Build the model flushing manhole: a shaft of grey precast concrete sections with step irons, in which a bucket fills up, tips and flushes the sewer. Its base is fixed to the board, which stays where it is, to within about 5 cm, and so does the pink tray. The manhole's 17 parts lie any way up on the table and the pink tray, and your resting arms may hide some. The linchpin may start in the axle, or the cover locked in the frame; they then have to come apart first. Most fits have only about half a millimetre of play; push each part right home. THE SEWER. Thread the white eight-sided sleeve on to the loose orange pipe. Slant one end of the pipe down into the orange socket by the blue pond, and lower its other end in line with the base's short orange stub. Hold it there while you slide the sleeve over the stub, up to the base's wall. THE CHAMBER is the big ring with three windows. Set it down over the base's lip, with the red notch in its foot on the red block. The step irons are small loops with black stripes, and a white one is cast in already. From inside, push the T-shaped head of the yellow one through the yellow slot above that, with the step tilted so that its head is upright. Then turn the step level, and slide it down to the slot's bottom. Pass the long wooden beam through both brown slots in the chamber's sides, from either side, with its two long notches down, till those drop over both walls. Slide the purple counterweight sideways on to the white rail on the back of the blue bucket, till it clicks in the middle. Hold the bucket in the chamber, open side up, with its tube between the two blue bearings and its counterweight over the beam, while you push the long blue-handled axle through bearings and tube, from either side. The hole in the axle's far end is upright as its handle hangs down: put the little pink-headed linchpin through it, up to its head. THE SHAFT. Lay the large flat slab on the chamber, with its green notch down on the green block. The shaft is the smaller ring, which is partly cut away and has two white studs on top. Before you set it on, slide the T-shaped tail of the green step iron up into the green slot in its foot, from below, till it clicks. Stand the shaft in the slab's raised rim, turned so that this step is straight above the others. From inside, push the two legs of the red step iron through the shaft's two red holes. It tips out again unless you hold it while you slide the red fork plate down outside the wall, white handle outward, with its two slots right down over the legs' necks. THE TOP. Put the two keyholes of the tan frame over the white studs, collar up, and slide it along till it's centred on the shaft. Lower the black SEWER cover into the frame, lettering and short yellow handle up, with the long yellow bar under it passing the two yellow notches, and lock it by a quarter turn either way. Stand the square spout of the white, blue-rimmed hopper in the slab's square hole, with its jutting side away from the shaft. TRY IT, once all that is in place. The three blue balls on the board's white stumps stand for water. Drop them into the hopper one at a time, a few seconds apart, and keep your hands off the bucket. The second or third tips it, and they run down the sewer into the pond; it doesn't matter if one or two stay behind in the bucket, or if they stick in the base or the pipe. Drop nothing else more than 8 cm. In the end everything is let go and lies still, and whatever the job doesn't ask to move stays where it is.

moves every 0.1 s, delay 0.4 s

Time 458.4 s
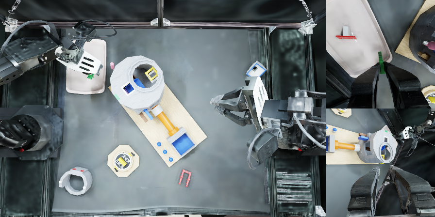C584 R530627265421561510459436565019 L443683303515599503592488462005

R478512510467522510500 L552457482499503480495
R475514511469521510500 L559464469497503477495
R475515511476516508500 L562469460493500475495
R476515510482512506500 L562471455490499474495
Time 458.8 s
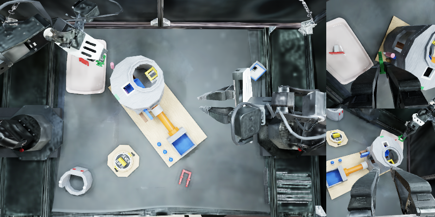C584 R522629267417554510490467594019 L456664307533594508587473459005

R486511506490506503500 L558471451487497474495
R495507503496503501500 L554472448485496475495
R501503502 L548471448483495477495
R502503502 L543470448481494478495
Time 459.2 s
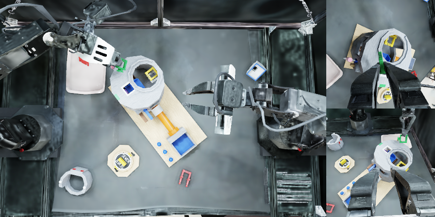C584 R512633269413549511513499599019 L477653295558581502575447461005

R502504501 L532474457483494482495
R502503501 L524478466485495486495
R502503501 L513488480491497493495
R502501501 L505495490495499497495
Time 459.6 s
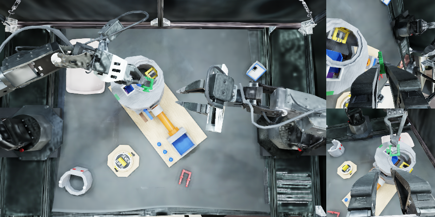C584 R511634270413548512515503599019 L494643278579560492558421478005

L501499496
L501499496
L501499497
L500499498
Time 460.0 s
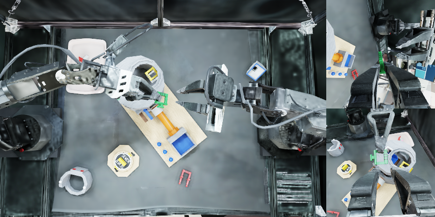C584 R511635270413548512515503599019 L500638270586550489549413491005

L500500498
L500500498
hold
hold
hold
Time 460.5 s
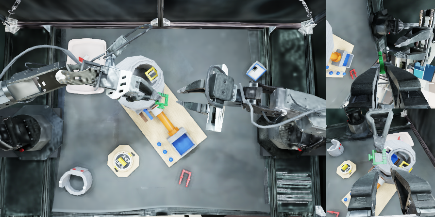C584 R511635270413548512515503599019 L500637270586549489549413492005

hold
R495503501
R490507502
R486510503500500499500
R485509503
R485505502
R487501501
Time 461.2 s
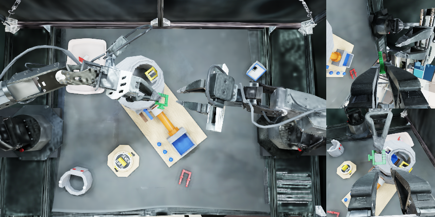C584 R510635271413548512516503599019 L500638270586549489549413492005

R490498499
R490498499
R489499499
R488499499
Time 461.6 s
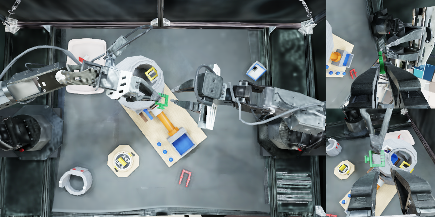C584 R507639272414550513516503599019 L500638270586549489549413492005

R488500499
R490499498 L501498500
R492497498 L502497500
R493497497 L502495499
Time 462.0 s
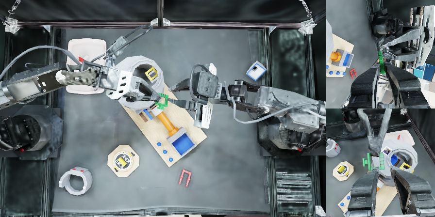C584 R505640273414550513517503599019 L500638270586550489549413491005

R493497497 L502495500
R494497497 L503495499
R494497497 L503495499
R494497497 L503495500
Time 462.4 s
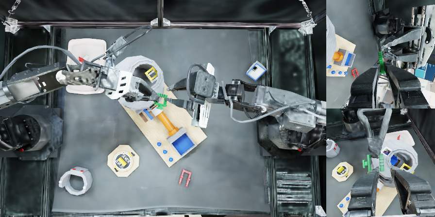C584 R504641273414550513517503599018 L500639270586551489550414491005

R494497497 L503495499
R494497497 L502496499
R495499497 L502496500
R498502498 L501497500
R500502498 L501497501
L500499503
L500499503
L500499503
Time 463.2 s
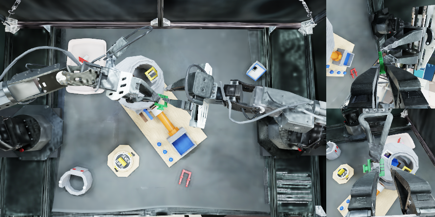C584 R502639272413548513516503599018 L500638269586549488549413491005

L500500502
L500500502
L499499502
L499499502
L499501502
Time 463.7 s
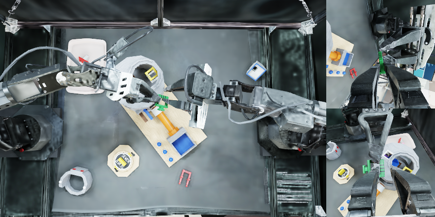C584 R502639272413548513516503599018 L500638269586549488549413491005

L500500502
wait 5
R501501501500500499481
R500501501500500499481
R501501502500501499493
R501501502
R500501502
R501501502
R500501502
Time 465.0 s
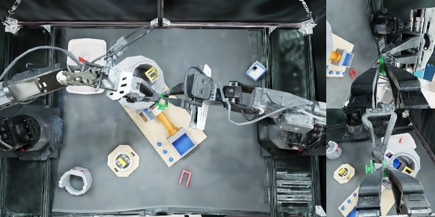C584 R502639271413548512515502599004 L501638269586549488549413492005

R500501502
hold
hold
hold
